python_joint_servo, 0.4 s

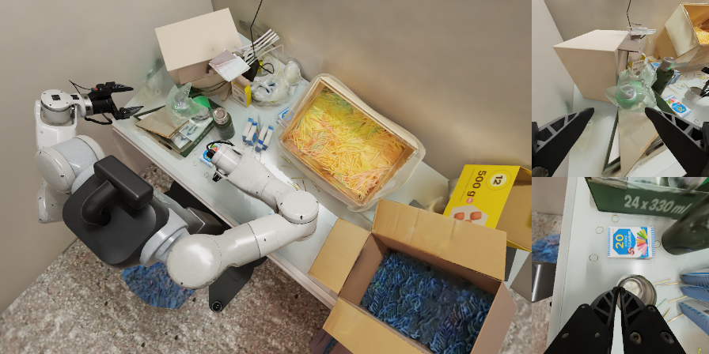R joints -14 -59 -26 -110 58 49 5, 263 5 77, -1 26 -97, 100 4 0, 4. L joints 130 -76 -150 -122 -8 29 -71, 252 406 232, 75 -31 -58, -37 -93 0, 82. Camera 153 -295 1231, 16 12 -98, 60 -80 0
right.servo_j([-0.240, -1.033, -0.462, -1.922, 1.005, 0.851, 0.087])
right.gripper.move(0.004)
left.servo_j([2.275, -1.322, -2.614, -2.121, -0.137, 0.500, -1.244])
left.gripper.move(0.082)

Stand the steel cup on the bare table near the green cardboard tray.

right.servo_j([-0.305, -0.907, -0.474, -2.085, 1.063, 0.889, -0.106])
right.gripper.move(0.000)
